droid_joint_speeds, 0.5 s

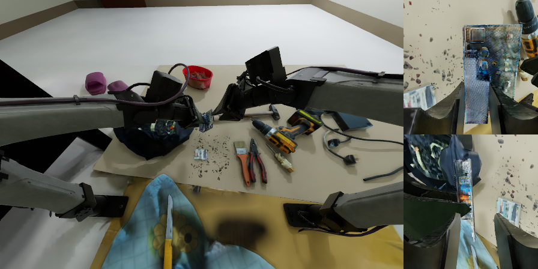R joints 39 99 80 -25 -14 56, 317 -49 179, 39 63 -67, -2 -72 -69, 36. L joints -47 99 73 -12 3 -61, 303 17 147, 49 -60 -63, 1 -72 70, 23. Camera 15 -2 510, 53 4 -85, 4 -100 -2

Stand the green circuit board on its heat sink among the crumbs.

[0.03, 0.12, 0.04, 0.09, 0.02, -0.03, 0.60, 0.00, 0.00, 0.00, 0.00, 0.00, 0.00, 1.00]
